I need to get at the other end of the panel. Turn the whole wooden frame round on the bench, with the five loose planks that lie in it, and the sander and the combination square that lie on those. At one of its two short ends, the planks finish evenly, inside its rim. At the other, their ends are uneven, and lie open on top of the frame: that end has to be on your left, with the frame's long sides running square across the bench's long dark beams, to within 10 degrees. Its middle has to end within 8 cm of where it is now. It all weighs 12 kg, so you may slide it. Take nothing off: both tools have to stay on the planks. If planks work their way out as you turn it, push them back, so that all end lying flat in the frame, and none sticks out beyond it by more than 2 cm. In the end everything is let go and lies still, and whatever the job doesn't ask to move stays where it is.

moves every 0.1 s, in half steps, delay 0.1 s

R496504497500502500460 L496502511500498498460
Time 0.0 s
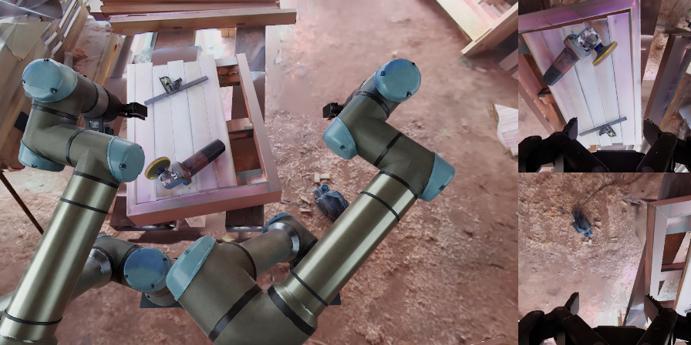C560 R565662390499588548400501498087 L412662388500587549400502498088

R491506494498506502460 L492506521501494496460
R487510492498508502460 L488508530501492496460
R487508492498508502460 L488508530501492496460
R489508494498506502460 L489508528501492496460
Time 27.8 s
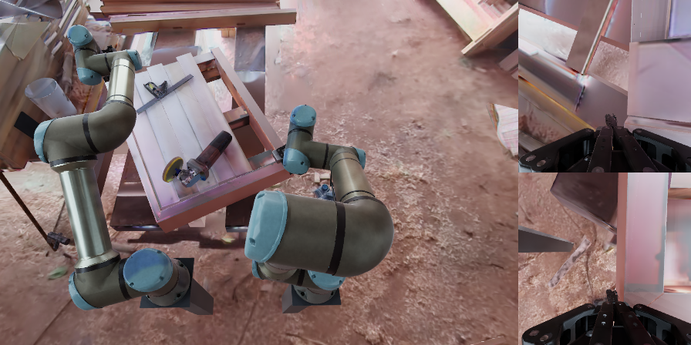C560 R537744391500600499455501589000 L331740513485592535541538417000

R498496520 L499506486494498497500
R500496520502496500500 L499508484494498497500
R503494529 L497508481495496495500
R502494523504496501500 L495510481494496497500
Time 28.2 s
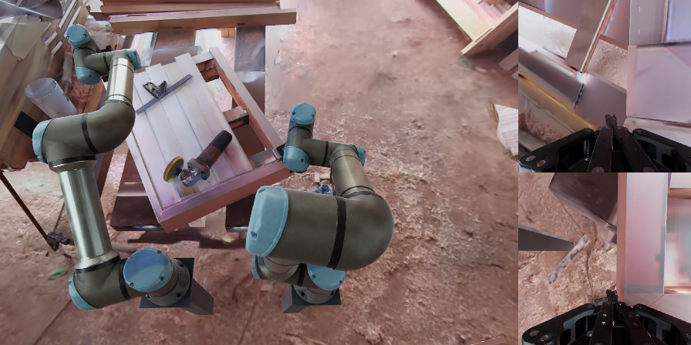C560 R538744392500600499454501589000 L331739512485593534543537417000

R506494536504494501500 L494514475493494495500
R506498523504494501500 L492512468493494495500
R511496541504492501500 L489512470493494495500
R510496526 L488510455489490492500
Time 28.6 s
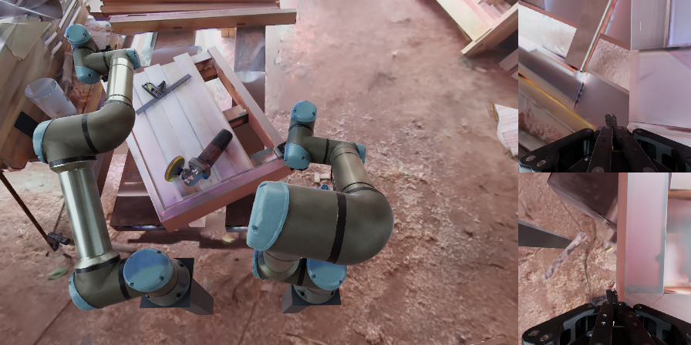C560 R538744394500600499452501588000 L330740510485593532544535418000

R514496545502492500500 L486508467491492494500
R509496530502494500500 L482508444487488492500
R517498552502490500500 L485506471493494495500
R511498530504494501500 L481506448489490492500
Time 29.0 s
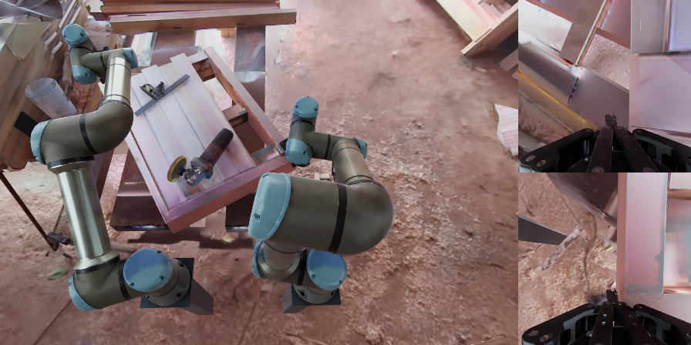C560 R540744399500600499449501586000 L329740506487595528548531418000

R511498528502494500500 L489506472493494495500
R511496530502494500500 L484506452489490492500
R509496530502494502500 L489506470493494495500
R508498532502494502500 L485504449487490492500
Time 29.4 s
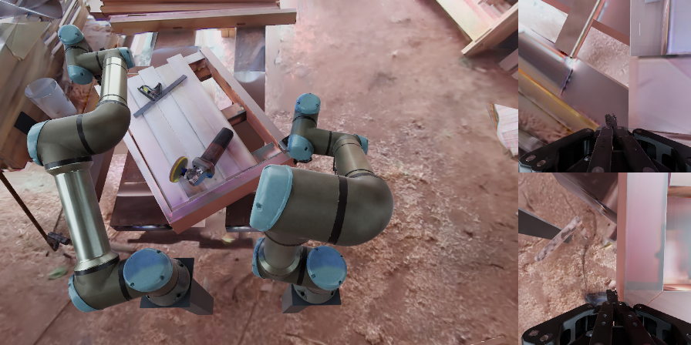C560 R542744403501600499445501584000 L327741502488596525552527419000

R509498530502494502500 L489506470492494497500
R514496547502492502500 L489508459491492494500
R507496530502494500500 L491506470493492495500
R508498532502494500500 L488508451489490494500
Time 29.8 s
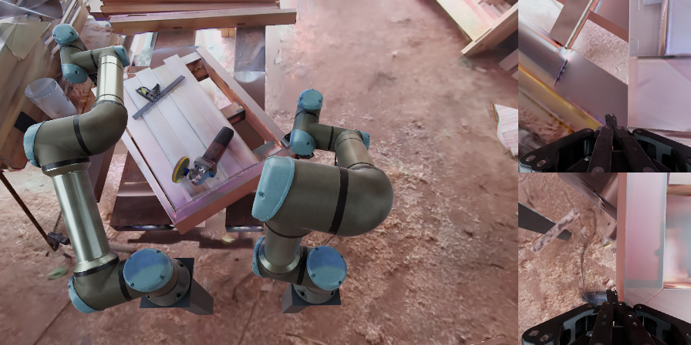C560 R544744407500600499443501582000 L325741498490597520556522420000

R511496541502492500500 L489504470492494497500
R513498549502490500500 L491506470492494497500
R506498532502494500500 L493506470493494495500
R510496546502492500500 L494506468493494495500
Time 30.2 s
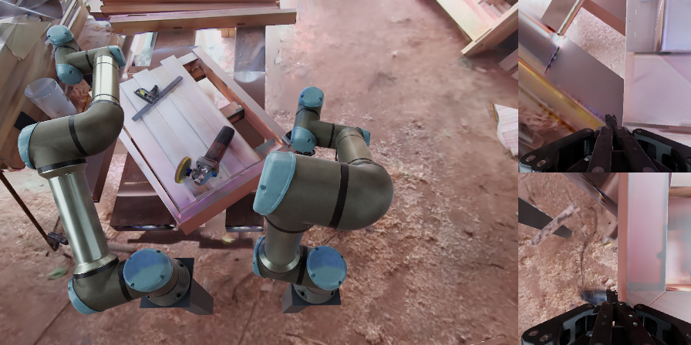C560 R545744411500600499440501580000 L323741492491598516560518422000

R506498534502494500500 L495506471493494495500
R511498553502490500500 L491506458491492494500
R505500529502494500500 L490506452489490492500
R510498557504490501500 L491504470493494495500
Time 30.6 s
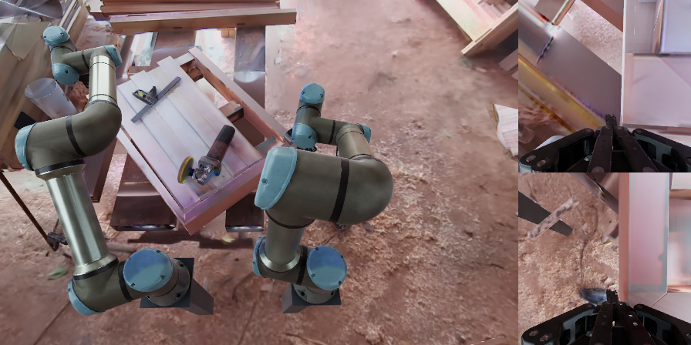C560 R547743414501600499437501578000 L322741488493599512563513424000

R505498531504494503500 L495504471493494495500
R505498531502494502500 L497504471492494497500
R505498531502494502500 L497504469492494497500
R503498531502494500500 L497504471494494497500
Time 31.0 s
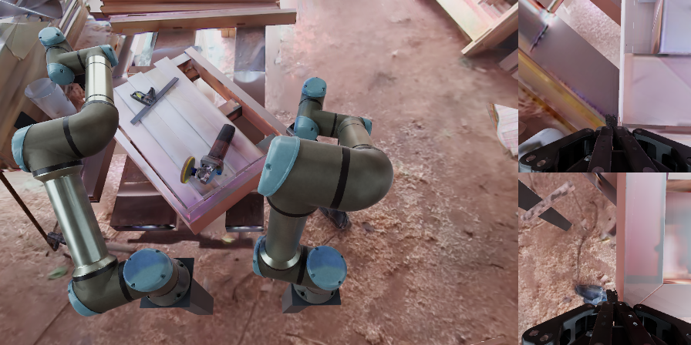C560 R548743420500600499434501575000 L320741483495600508566510426000

R503498531502492500500 L496506465493494495500
R504498533502494500500 L496506455491490494500
R503498531502494500500 L497506451491490494500
R503498531502494500500 L494504442491488494500
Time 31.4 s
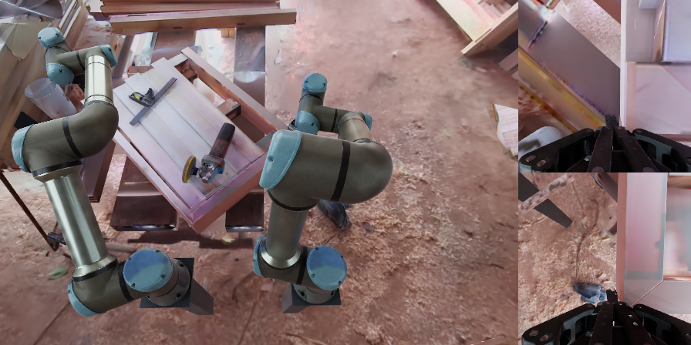C560 R549743425500600499431501572000 L320742481496600506568507427000

R503498529500492500500 L492504468494494497500
R503500529500492502500 L494506468494494497500
R503500531502494502500 L496506467494494497500
R501500531502494500500 L498506467496494497500
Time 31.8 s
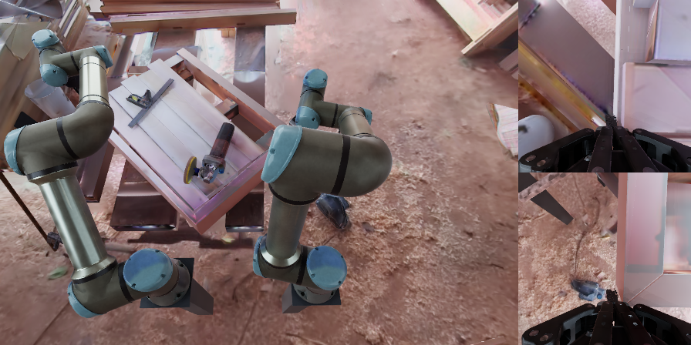C560 R550743429500600499428501569000 L319741475498600503572504430000

R501498531502494500500 L497508469496494497500
R501498531502494500500 L498514455495492495500
R502498533502492502500 L497510451495490495500
R502498547502490500500 L497514459494492497500
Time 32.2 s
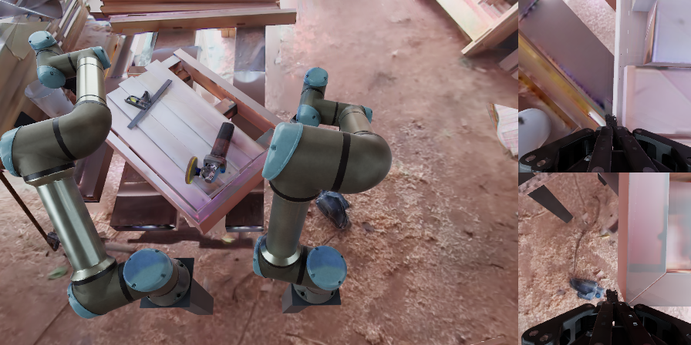C560 R551743432500600500426501568001 L318740473498600503573504432000

R499500528500494500500 L499510439493488495500
R500500500500500500500 L500500500500500500500
R500500500 L500500500
R505502474 L501504527
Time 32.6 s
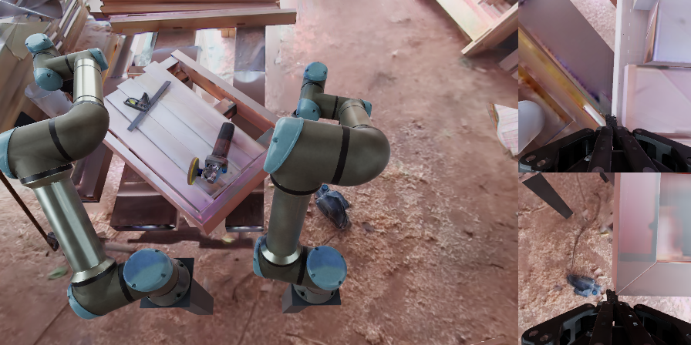C560 R551743436501600500425501566001 L317740468499600502576502435000

R501504474 L504502513
R504502468 L501502508
R499500494 L500504500
L500504500
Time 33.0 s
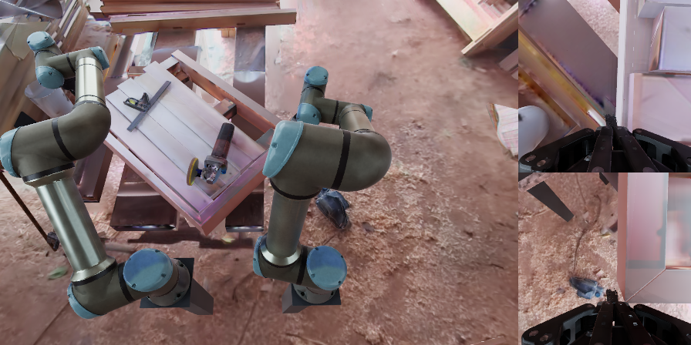C560 R551743432501600499426501567001 L318740471499600503575503434000

L500504500
hold
hold
hold
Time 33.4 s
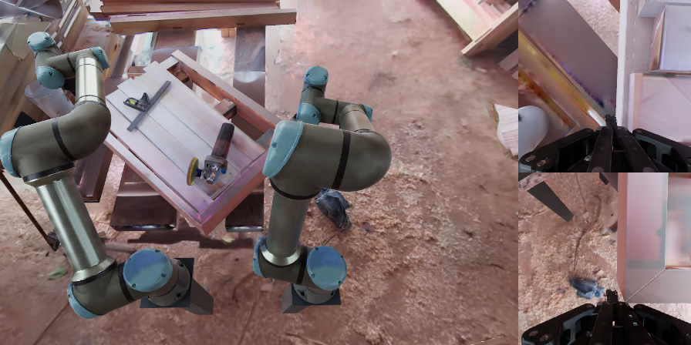C560 R551743432501600499426501567001 L318741471499600503575503434000

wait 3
R491498492
R483500483
R476500475500498500500
R476502475
R479502480
R483504483 L494502491
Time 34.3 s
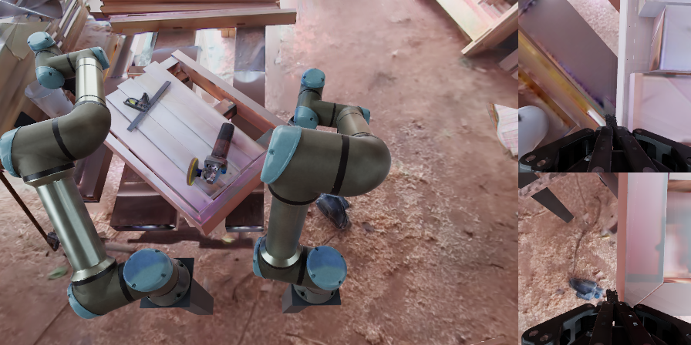C560 R548743429501600500426501567001 L318741471499600503575503434000

R484502485 L485506481498500500500
R483502483500498500500 L479508472
R483502483 L474504473498500500500
R483502483 L476504473
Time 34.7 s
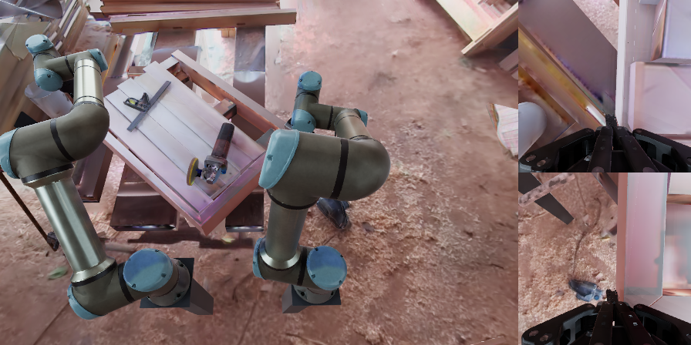C560 R545743426501600500425501566001 L315742468499600501575502434000

R482502485 L476504473498500498500
R482502485502498502500 L479506472
R487502492 L489502480
R490500498 L499500486
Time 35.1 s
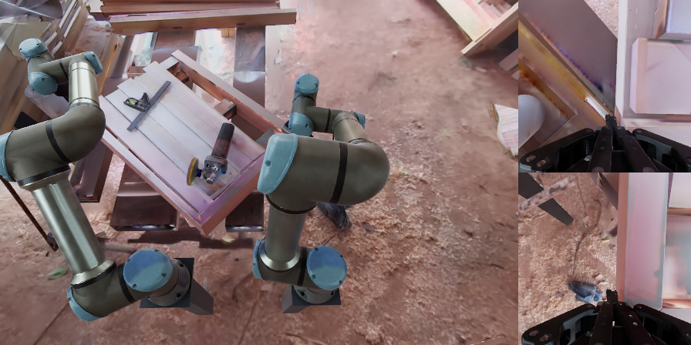C560 R543743423500600500425500566001 L312743464500600501575501434000

R493500505 L504500489
R490500508 L506502487
R490502510 L507502485496498499500
R490502512 L507500485
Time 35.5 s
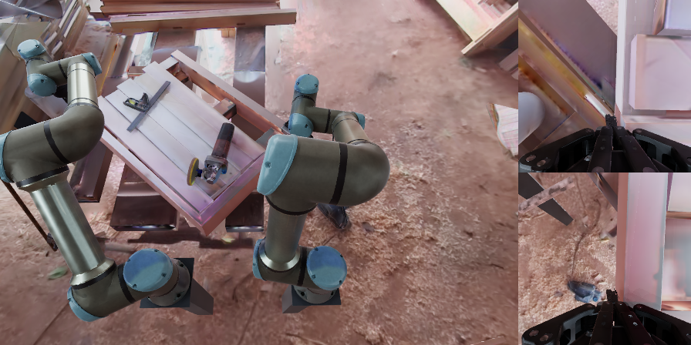C560 R542743424500600500425500566000 L311743462499600501575501434000

R490502512500498500500 L509500483
R491502515 L509498475496496497500
R491502519500496500500 L507502483498496498500
R490502523498494500500 L507498471
